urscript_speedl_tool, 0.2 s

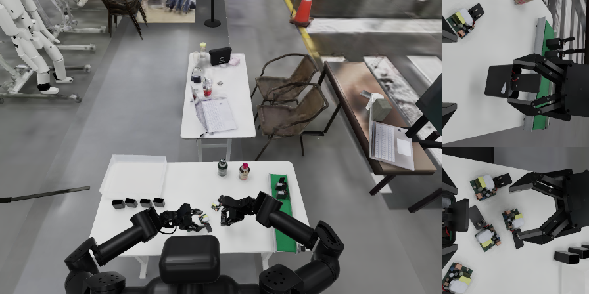R 46 1163 465, -62 78 1, 2 0 100, 56. L -62 1182 456, 84 51 19, 22 1 -98, 69. Camera 1307, 2 78 62, 100 -3 0

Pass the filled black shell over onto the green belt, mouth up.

speedl(in_tool([-0.107, 0.054, -0.085, -0.41, -0.02, 0.53]), a=5) # right
rq_move(219) # right
speedl(in_tool([-0.056, -0.064, -0.064, 0.49, -0.01, -0.30]), a=5) # left
rq_move(87) # left
